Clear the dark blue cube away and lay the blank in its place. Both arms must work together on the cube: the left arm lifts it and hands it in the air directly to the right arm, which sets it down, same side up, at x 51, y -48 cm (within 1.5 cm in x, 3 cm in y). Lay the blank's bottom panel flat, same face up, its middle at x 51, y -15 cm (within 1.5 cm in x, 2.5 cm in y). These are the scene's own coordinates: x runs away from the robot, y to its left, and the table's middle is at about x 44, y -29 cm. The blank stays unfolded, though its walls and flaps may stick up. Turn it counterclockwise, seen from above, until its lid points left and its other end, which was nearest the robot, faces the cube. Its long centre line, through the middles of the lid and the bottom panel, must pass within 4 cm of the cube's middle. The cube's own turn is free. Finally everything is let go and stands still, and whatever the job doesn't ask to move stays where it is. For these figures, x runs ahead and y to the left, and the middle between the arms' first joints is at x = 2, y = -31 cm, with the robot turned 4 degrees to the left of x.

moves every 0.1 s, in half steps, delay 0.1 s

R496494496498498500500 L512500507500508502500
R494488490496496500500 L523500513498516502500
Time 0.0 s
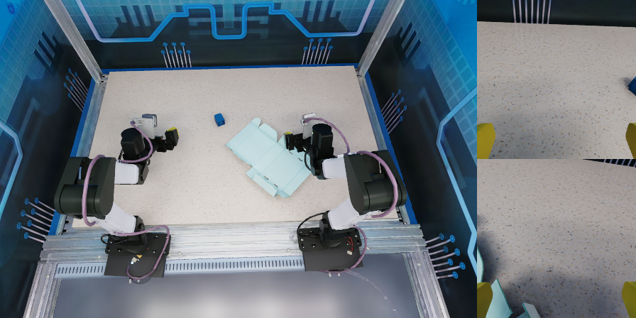C562 R555721399484548586597492522094 L428715395521536591598485484093

R487476477492490500500 L547502524498530506500
R479458467492486500500 L566498537500542508500
R470452459490482500500 L580494544502552510500
R464458450488478497500 L590496542502558510500
R457470442482476495500 L592500538502560510500
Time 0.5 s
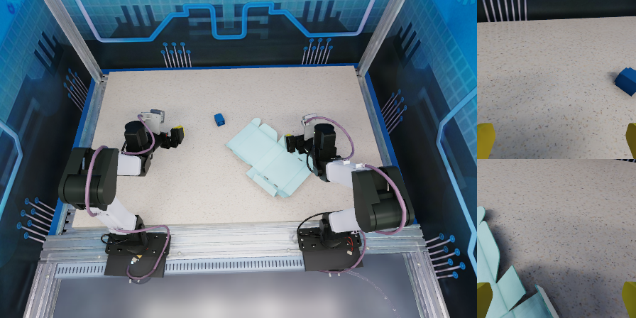C562 R554717393481552583596493527094 L435716401534539586594488468093

R455474436480474495500 L593504534500562510500
R451476430480472495500 L593510530500562510500
R451478424478472493500 L593512528500562510500
R450482418478472493492 L591516524500562510500
R450484414476470491492 L589518520500560510500
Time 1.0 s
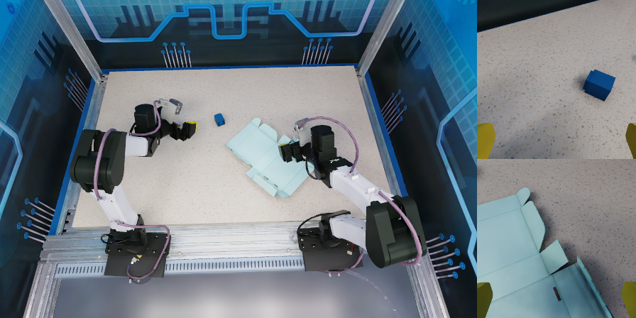C562 R547713382471560575592495539094 L448717409556540573581492442093

R465488432482478493495 L568514509500548506500
R467490432482478493494 L562518505500544506500
R463492426482478491494 L562522505500544506500
R459488426484476491500 L562520511500542506500
R459486424484476491493 L556518507500538504500
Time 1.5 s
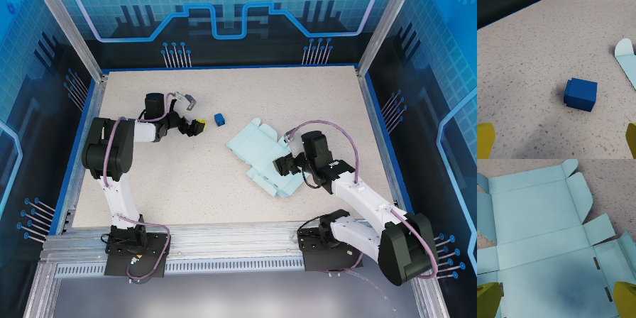C562 R537713367462571559583497556081 L460720415571543555562498422093

R467492426484480491493 L546518498498534502500
R471496429484484491500 L538516496498530502500
R481494441486490491500 L534516496498526500500
R486494453490494492500 L530512493498522500500
R490492465494496494500 L526508491496518498500
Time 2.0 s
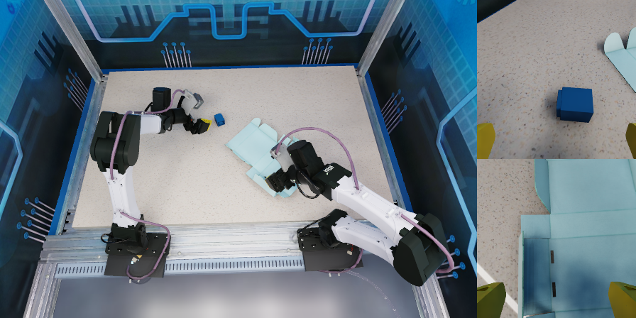C562 R529715352457579544571499570074 L466722418577545545550500414093

R491492472496498496500 L524506491496516498500
R495490480496500498500 L522506493498516498500
R495488484498500498500 L522506495498514498500
R495488488 L522506493498514498500
R495488488500500498500 L520504493496512498500
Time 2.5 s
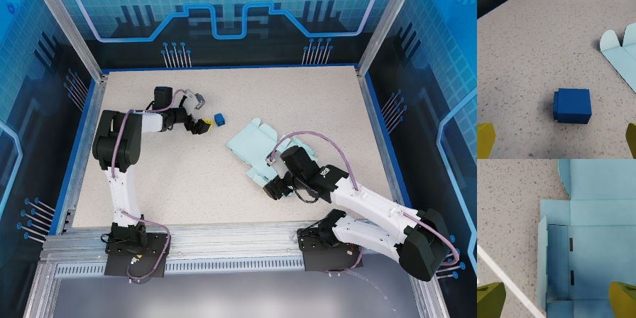C562 R527717347458582538567500574074 L467723418578546542547501412093

R494490490500500498500 L518502493496512496500
R496494490498500498500 L518502493496510496500
R498492494 L518504493496510496500
R500492496 L516504493496510498500
R502492498 L516504493496510498500
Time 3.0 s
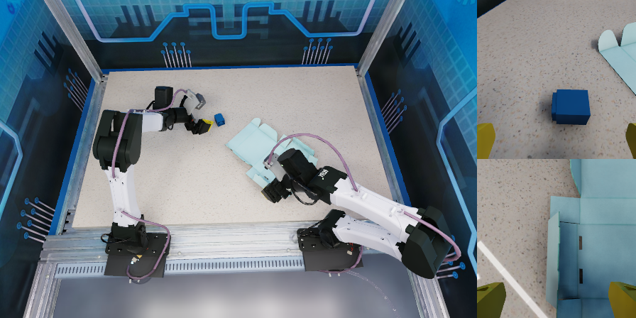C562 R526717344457583536566501575074 L467723418579546541546501411093

R502492498 L516504493496510496500
R502492500 L516502495498508496500
R502492500 L516502495498508496500
R502492500 L516502495498508496500
R502492500 L516502495498508496500
R502492500 L516502495498508496500
R500490500 L516502495498508496500
R500490502 L516502497498508496500
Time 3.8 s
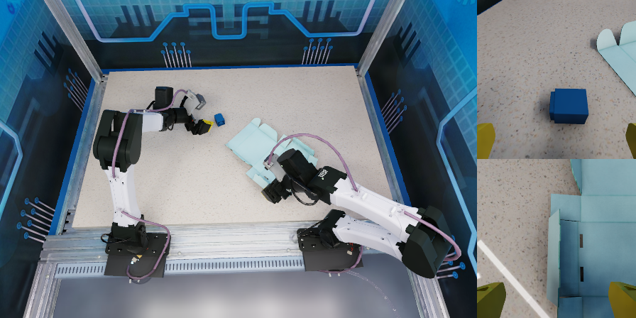C562 R526717344458583536566501575074 L468724417579546540545500411093

R500492502 L510498498498506498500
R500496502 L506496500
R500496502 L502496498
R500494502
R500494502
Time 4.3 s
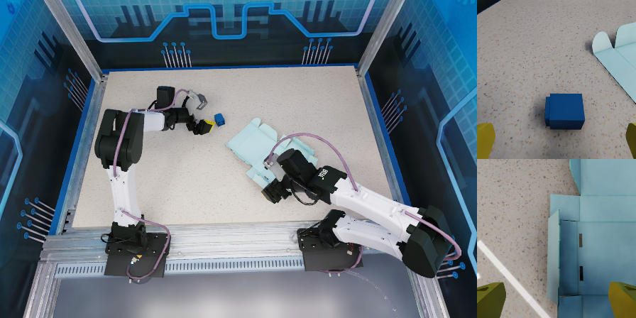C562 R526717344459584536566501575074 L469724417581545538543499410093

R500494502
R498494502
R498494502
R498494502
R498494502
R498494502
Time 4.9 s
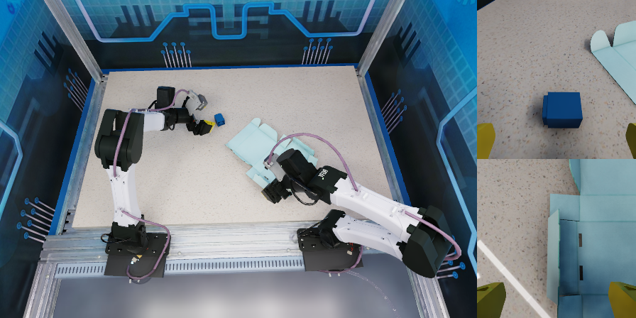C562 R526716344459584536567500575074 L469724417581546537543498410093

R500496502
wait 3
R496510504 L504510502
R490518506 L506524502
R481536511 L516546507502500500489
R473546515502502502500 L522560511502498500489
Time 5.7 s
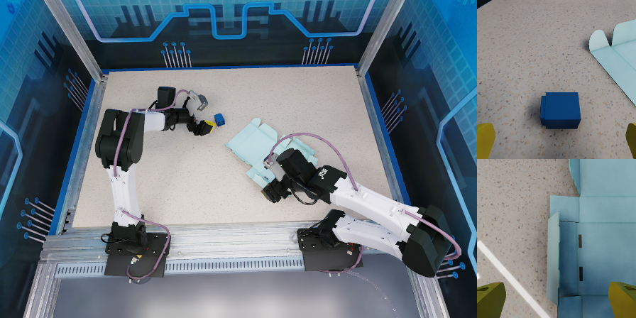C562 R526716344459583537567500575074 L470725416581546536542498409091

R475546513 L519554513504498500494
R477544511 L517536519506496498495
R477534513506502506500 L513518525508492498495
R477532513506502506500 L511512529508492498500
R482532509504502504500 L509512526506492500500
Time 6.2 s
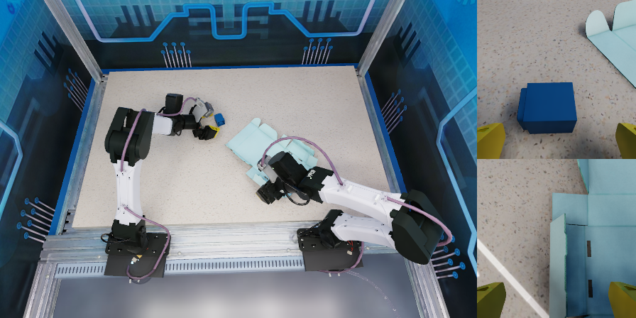C562 R522724346460585535567500574074 L475734416582546534539497408079

R486528507504502504500 L505512524504492500500
R488526505504502504500 L501510520502490502500
R490526504 L499510518502490502500
R492528504 L499510518502490502500
R492526502 L497510518502490502500
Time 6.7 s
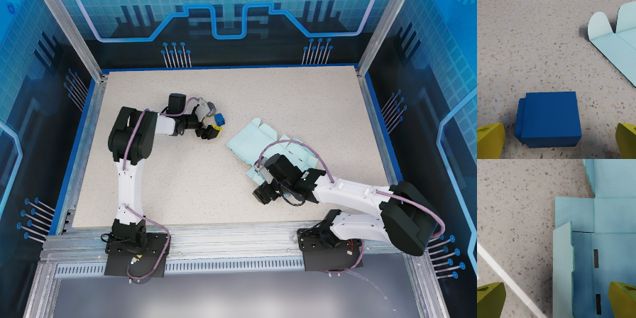C562 R520728347460584536567500574074 L477735417583545534539498408079

R494526502 L495510518502490500500
R496520500 L493510516502490500500
R500516500 L493508516502492500500
R500514500 L493508516502492502500
R502516498 L493508514502492502500
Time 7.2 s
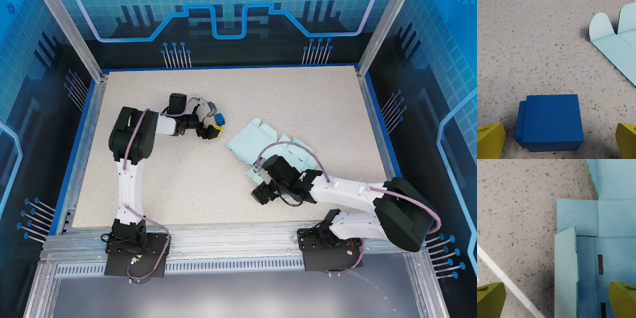C562 R519729347460584537567500574074 L477735418583545534539498408079

R502516498 L493510514502492502500
R504516496 L493510512502492502500
R504516496 L493510512502492502500
R504516496 L493512512502492502500
R504516496 L493512512502492502500
R504516496 L493510512502492502500
R504516496 L493512512502492502500
R502514496 L493510512502492502500
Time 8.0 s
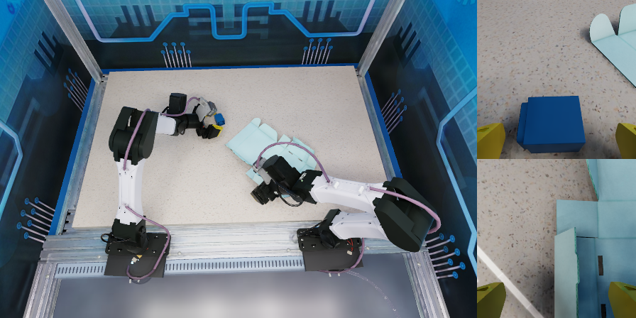C562 R519730347459583537568500574074 L477735418583545534539498408079

R500508500 L493510512502492502500
L493510512502492502500
L493512512502492502500
L493510512502492502500
L494510510500492502500
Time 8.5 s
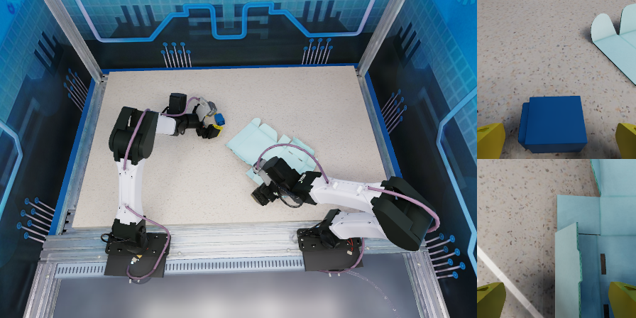C562 R519731347459583537567500574074 L477735418582545535540498408079

L496508508500492502500
L496508508500494500500
L496508508500494500500
L496508508
L496508506
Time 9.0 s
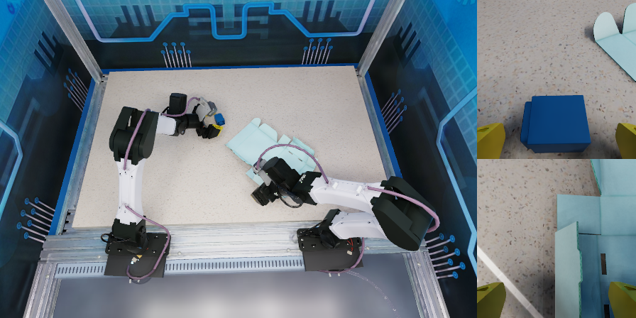C562 R519731347459583537567500574074 L477735419582545536541499409079

L496508506
L496508506
L496508506
L496508506
L496508506
L496506504
L496504502
hold
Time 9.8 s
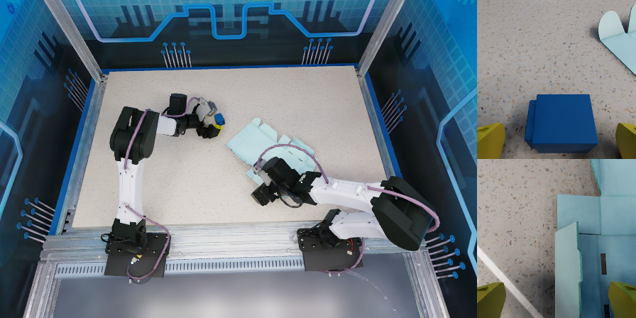C562 R519731347459583537567500574074 L477736419581545537542499409079

hold
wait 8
R500500498500500500460 L498502498500500500460
R500500498500500500460 L498502498500500500460
R500500500500500500460 L498502498500500500460
R500498500500500500466 L498502498498500500460
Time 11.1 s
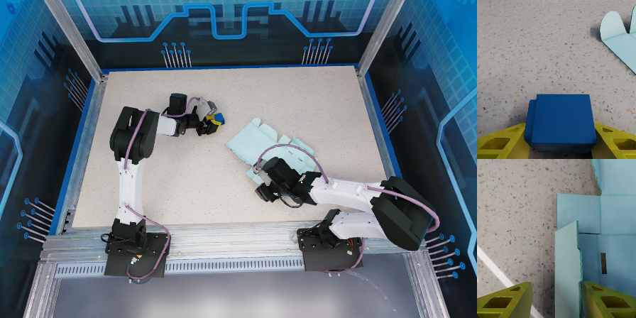C562 R519731347459583537567500574030 L477736420581545538543499410041

R500498500500500500475 L498504496498500500461
L498502496498500500461
L498502496498500500461
L498504496
L498502496
